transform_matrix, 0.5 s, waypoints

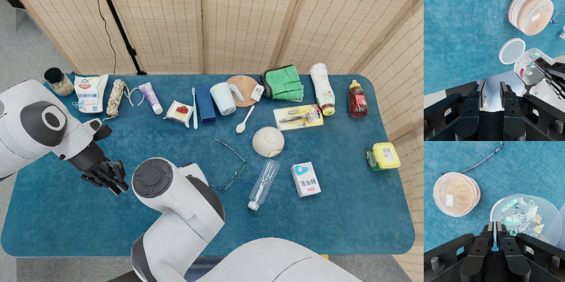R 318 104 131, 1 -1 -100, -82 -57 0, 4. L 337 271 177, -44 -48 -76, 19 -87 45, 22. Camera 236 2 844, 37 3 -93, 10 -100 0
right matrix: 0.574 -0.819 0.006 0.318 -0.818 -0.574 -0.008 0.104 0.010 0.000 -1.000 0.131; gripper: 0.004
left matrix: 0.879 0.191 -0.437 0.337 -0.049 -0.874 -0.483 0.271 -0.474 0.446 -0.759 0.177; gripper: 0.022

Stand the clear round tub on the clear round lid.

right matrix: 0.584 -0.812 0.008 0.318 -0.811 -0.584 -0.007 0.122 0.010 -0.003 -1.000 0.095; gripper: 0.000
left matrix: 0.879 0.192 -0.436 0.337 -0.049 -0.874 -0.483 0.271 -0.474 0.446 -0.759 0.177
